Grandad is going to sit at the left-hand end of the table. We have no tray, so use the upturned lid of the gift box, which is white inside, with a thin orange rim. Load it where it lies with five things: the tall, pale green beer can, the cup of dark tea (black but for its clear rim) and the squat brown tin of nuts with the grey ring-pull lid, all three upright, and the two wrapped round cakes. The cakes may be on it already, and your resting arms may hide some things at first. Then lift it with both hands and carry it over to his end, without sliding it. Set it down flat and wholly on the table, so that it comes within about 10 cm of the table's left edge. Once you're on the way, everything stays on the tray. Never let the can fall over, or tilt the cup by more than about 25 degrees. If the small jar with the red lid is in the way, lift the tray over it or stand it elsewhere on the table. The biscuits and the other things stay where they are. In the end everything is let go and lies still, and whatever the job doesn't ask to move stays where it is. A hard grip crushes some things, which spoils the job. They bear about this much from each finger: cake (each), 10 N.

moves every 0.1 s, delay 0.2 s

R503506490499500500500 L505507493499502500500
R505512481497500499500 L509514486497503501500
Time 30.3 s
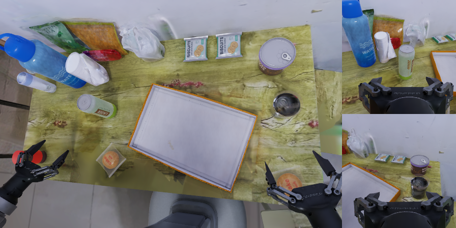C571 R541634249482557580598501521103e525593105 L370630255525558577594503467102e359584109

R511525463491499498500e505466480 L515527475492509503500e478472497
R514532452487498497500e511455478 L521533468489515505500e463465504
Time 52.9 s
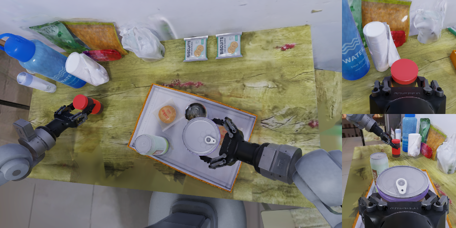C571 R481646264419548533537499593092e583578166 L381654298526566571593503463057e308549197

R473536493500496501490 L541495542501501499490e517530535
R483538501 L539499543
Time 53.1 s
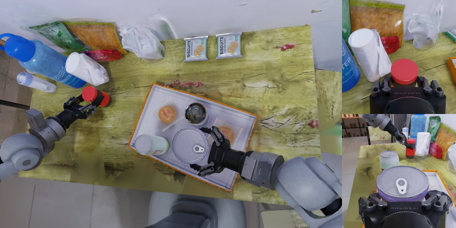C571 R474653260417547529533499594092e580584166 L389654306526566571593504462057e311554205

R488535504500498502490e479532504 L536500544
R494525504e484523502 L530502541
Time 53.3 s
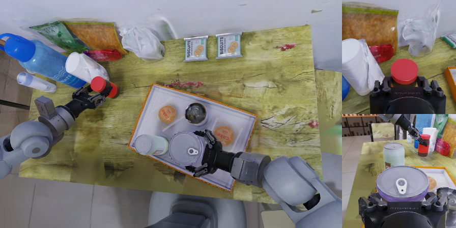C571 R470661260416547528531499595092e576590167 L398655314527566570592503462057e315559213

R497516505 L525504538502500500490
R499510503 L515507527
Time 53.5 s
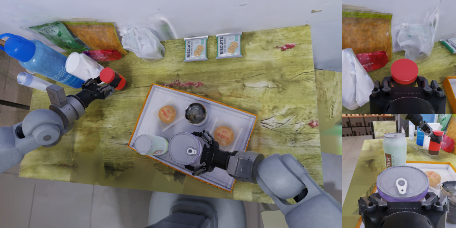C571 R468667260416547527530500595092e573595168 L405656322528566570592502461057e320563220

R498507501 L508507518e511514509
R499502501 L503506511e506511503
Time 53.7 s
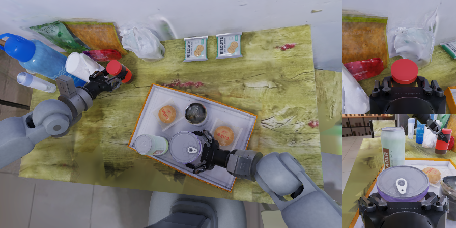C571 R469670261416547527530500595092e572597168 L408658327528566570592503461057e323566224

R499498501 L503507505
R499498501 L502502503
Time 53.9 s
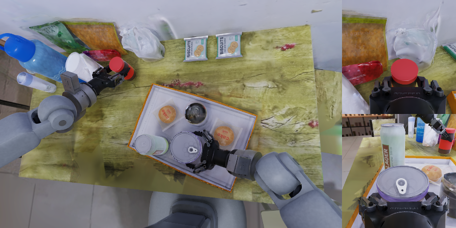C571 R468671261416546527530500595092e571598168 L409660329527565571592503461057e325568226

R499498501 L502499502
R499498501 L502498502
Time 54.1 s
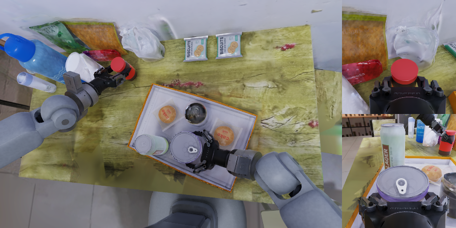C571 R468671261416546527530500595092e571598168 L409661329527565571592504462057e325569226

R499498501 L503498502
R499498500 L503498501
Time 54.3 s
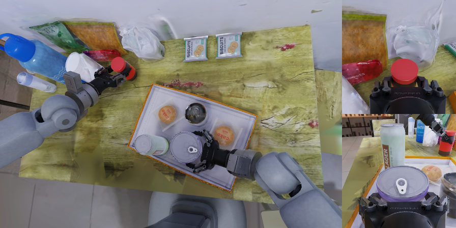C571 R468671261416546527530499595092e571598168 L409661329527565571592503462057e325569226

L502498501
L501498501
hold
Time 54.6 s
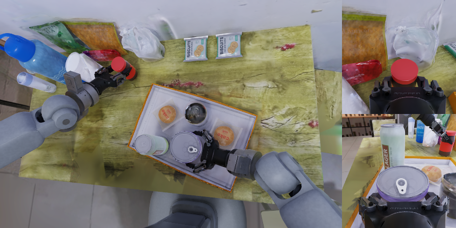C571 R468671261416546527530499595092e571598168 L409661329527565571592503462057e325569226

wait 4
R500500500499500500514 L500500500500500500525
R500500500499500499510 L500500500500500500525
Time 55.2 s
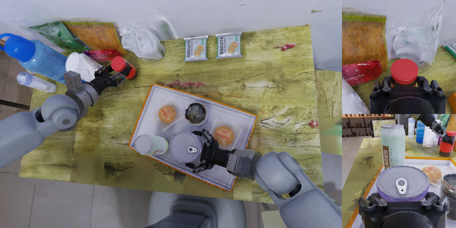C571 R468670261415546527530499595092e571598168 L409660330527565571592503462057e325569226

R501501501500500499509 L500500500500500500522
R501501501 L499502498499500501508
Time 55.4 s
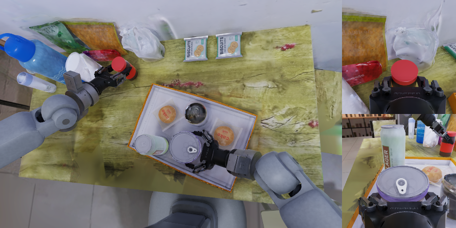C571 R468670261415546526530500595098e571598168 L409660330527564571592503462074e325569226

R509499498 L497498493
R516496496 L496493489
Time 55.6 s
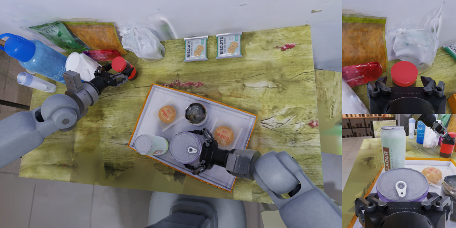C571 R468670261415546527530500595101e572597168 L409660330527565571592503462081e325569226

R531489490 L490484479
R542483485 L487476471
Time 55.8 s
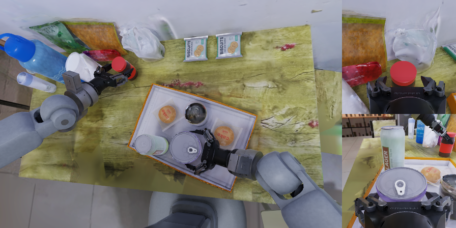C571 R471669261416546527530499595101e573595167 L409658328527565571592503462082e324568224

R538485480499501497491 L494477470
R526487474498502496491 L504481473498501500500
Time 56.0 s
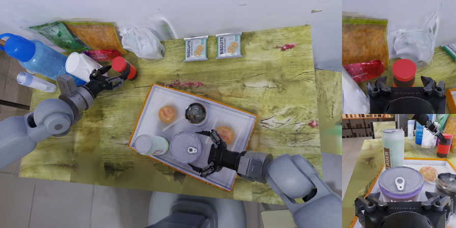C571 R479665259415546527530500595101e577588165 L405654323526565571592504462082e321565221

R507487457497504494464 L520493474496501501483
R497488445496506491468 L531500478495500502483e508514508
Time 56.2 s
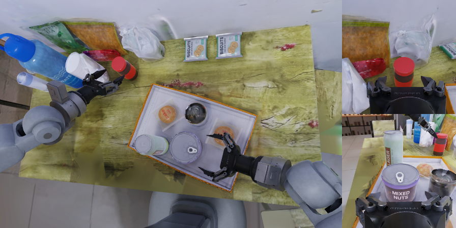C571 R485662254417548528532499595094e582578162 L406650317527566570592503462082e318563218

R488493443495504493460e514447494 L549510475492501502469e519526519
R488499452496502495467e507466499 L553515475491501502478
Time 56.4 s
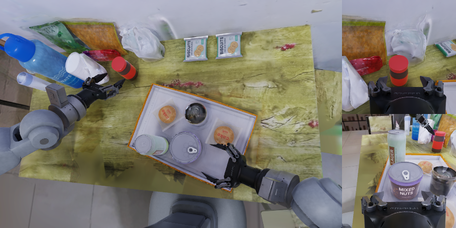C571 R487660245423554533538498592069e586567161 L411650313525569568592504462068e320565219

R493510471497501497473 L546519480493501502473
R496518484497500498486 L534521486495501502483
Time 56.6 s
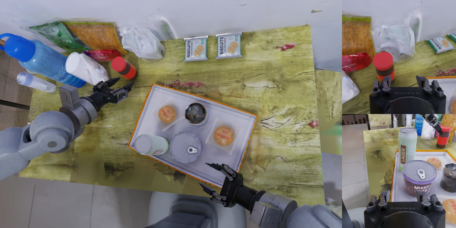C571 R485660236426558534540498592046e588559160 L423652308524574563592503462049e325570224

R498514495499501499495 L516525492496500502489
R499505498 L505525495497500502500
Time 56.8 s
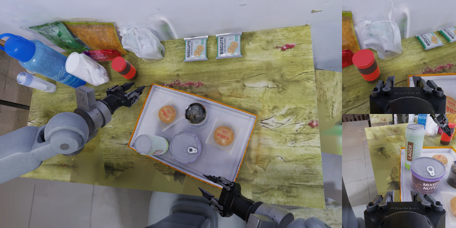C571 R485663233427560532540499592033e588559159 L431655306524576561592502461035e330574229

L498517498
R500501498 L498508499
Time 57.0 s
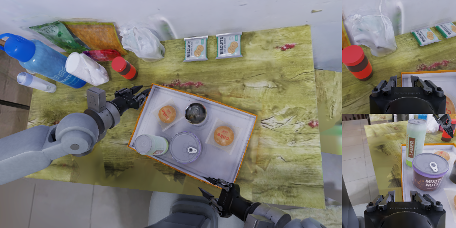C571 R484664233427560533540499591033e587561158 L433660305524577559592502460033e332576230

R500501498 L498503500
R500501498 L498503499
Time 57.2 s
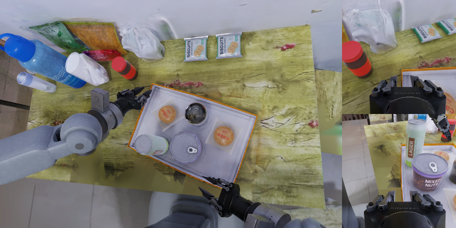C571 R484664232427560533541499591033e587561158 L433661305523577559592503460032e333577231

L499503499
L499502499
L499502499
L499502499
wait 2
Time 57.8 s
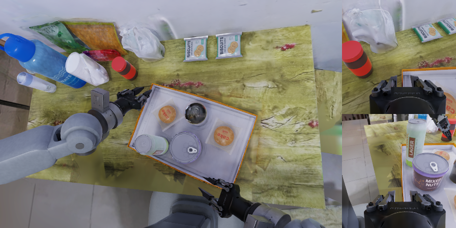C571 R484664232427560533540499591033e587561158 L432662305523577559592503461032e333577231

hold
hold
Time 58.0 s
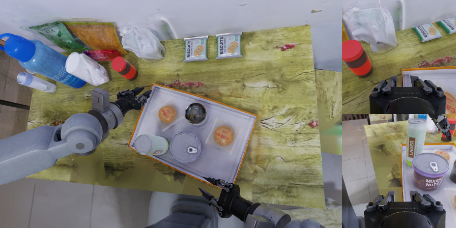C571 R484664232427560533540499591033e587561158 L432662305523578559592503461032e333577231

R501507501 L500507501
R501514502 L500513501
R501521503 L500520500500499499500
R501524503 L501523500
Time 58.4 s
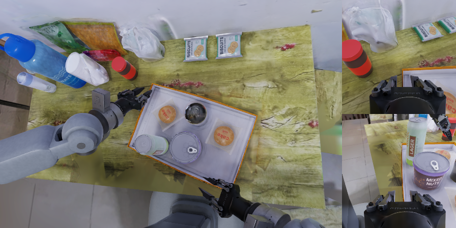C571 R484667232427560532540499592033e587564157 L432664305523578559592503460032e333578230

R501519502 L500521500
R500514502 L499514501
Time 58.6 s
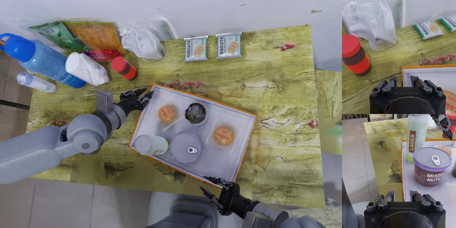C571 R485671232427560532540499592033e585568155 L433669305523577559592502461032e334580230

R500507502500501500467 L499506501501500500467
R500502502500501500467 L500502500500500500467e500505497
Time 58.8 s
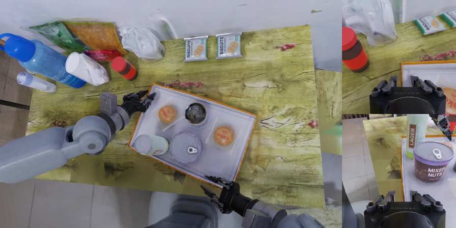C571 R485674232427560533540499591033e584571155 L432672305523577559592502461032e335581230

R500500502500500500478 L501500500500500500479
L502498502
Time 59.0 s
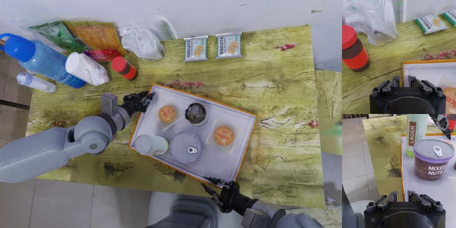C571 R485675233428560533541499591003e584572154 L432673304523577559592502461003e335581230

L501498502
L501498502
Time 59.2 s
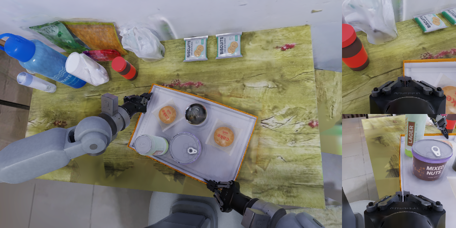C571 R485675233427560533541499591003e584572154 L432673304523577559592502461003e335582230

L501498502
L501499502
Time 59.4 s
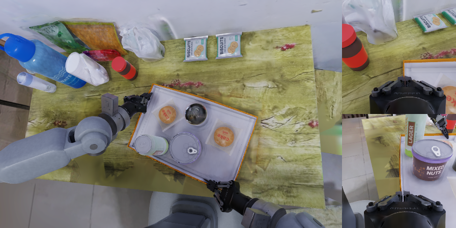C571 R485675233427560533541499591003e584571154 L432673304523577559592503461003e335582230

L501499502
L501499501
R498492500 L500491501
R497484500 L499483501
R490476501 L492474502
R485472504 L486468506
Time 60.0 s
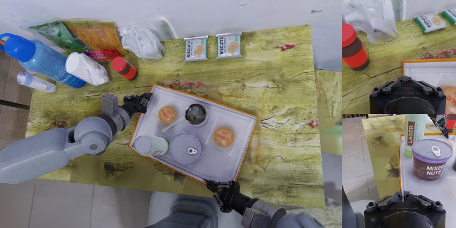C571 R485673232428561532541500591003e584570155 L432672303523578558592502461003e334581229

R473476505501499501498 L472473505502499499498
R464482505501498501498 L461479504502497499498
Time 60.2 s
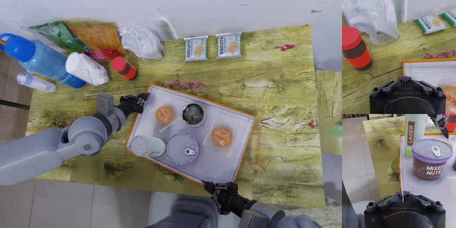C571 R482668232428561532541500591003e585569155 L429667303523578558592502461003e331578227

R452486507501496501498 L446484502501496500498
R446488509501496501498 L437486503501495500498e468478461
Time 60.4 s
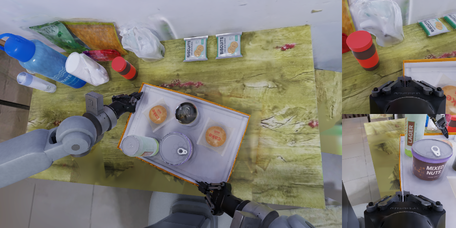C571 R475666232427561531539500592003e583573155 L421664303522578558593502462003e326574223

R442490510501495502498e467560502 L432488502502494500498e470478457
R442492510501494502498e464558508 L430491501502494500497
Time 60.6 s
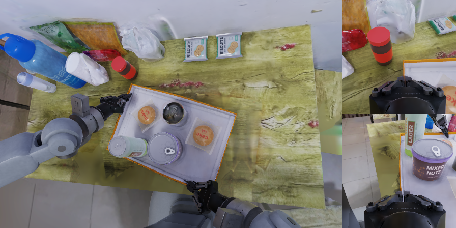C571 R465664233427562529536500593003e579583155 L408663302521578559594502465003e320570216

R442493510501494502498 L429492500502494500498
R442493511501494502498 L430492501502493500498
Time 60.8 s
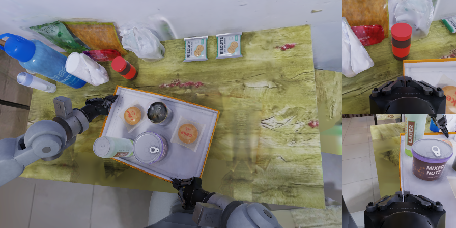C571 R454664235426562525532500595003e572594156 L394662301518578560595502469003e314564208

R443494511501494502498 L429494500501493500498
R443494511501493502498 L428495499501493500498
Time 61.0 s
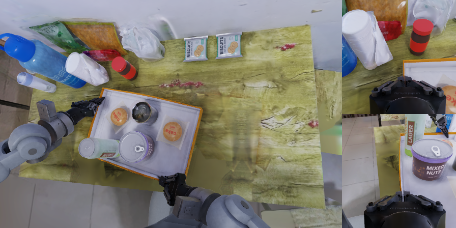C571 R442664236425562522528500596003e564604161 L380662300515578561596502474003e311558201

R443495511500493502498 L428496497501492500498
R443495512500493501498 L427497497501492501497
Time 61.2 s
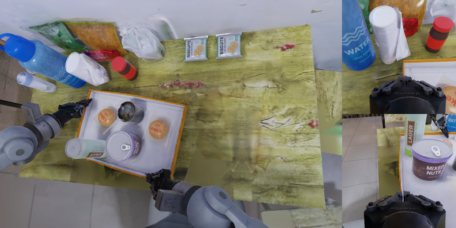C571 R431664238423561519524500597003e556612167 L366661299513578561598501478003e308552195

R443495512501493501498 L428497498501493501497
R442495512501493501498e451522535 L429496498501493500498
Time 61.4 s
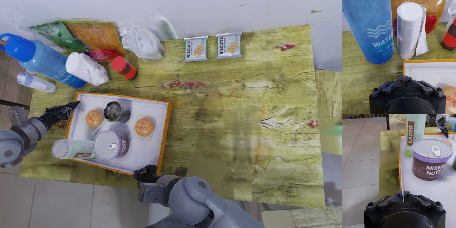C571 R420664240423562515519500598003e548618175 L351661297509578562599502483003e307548190

R442496511501493502498e449518533 L429497497501493500498
R441497511500494502498 L429498497501493500498
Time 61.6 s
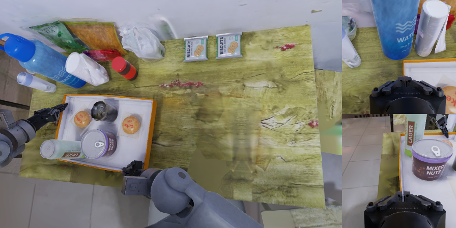C571 R408664242422562511514500599003e538623182 L337661296506578562599502488003e306544186

R441498511500494501498 L431500498501494500498
R441498511501495501498 L432500499501495501498
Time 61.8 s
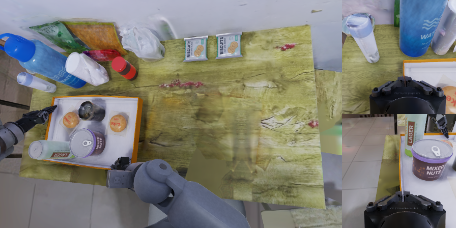C571 R397664244421561508510500600003e528625188 L323662295503578562600502492003e306541184

R449502509501496501498 L442504501501496500498
R456505507500497501498 L451507501501496500498
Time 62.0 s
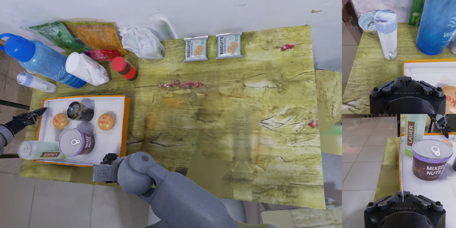C571 R385665246421561505506500600003e519627194 L310662294501578563600502496003e306541184

R468511506 L465512502
R477514505501499501498 L476514503
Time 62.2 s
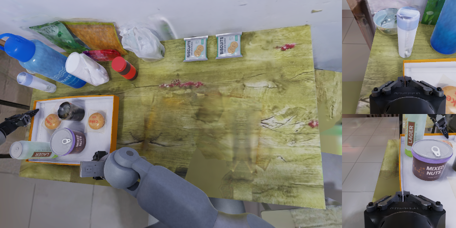C571 R376667247421561503504500600003e511627197 L300665293500578562600502498003e306542184

R487513503e494497511 L487514503
R491509502e499496512 L492510503
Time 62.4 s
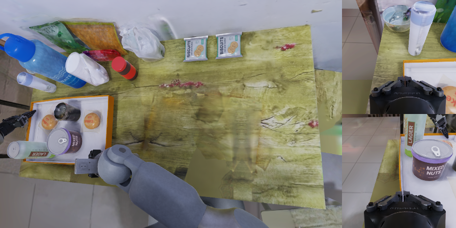C571 R372670247421561503503500600003e507627199 L295668294499578563600502499003e306544186

R495504503 L496505503
R497500502 L498502503
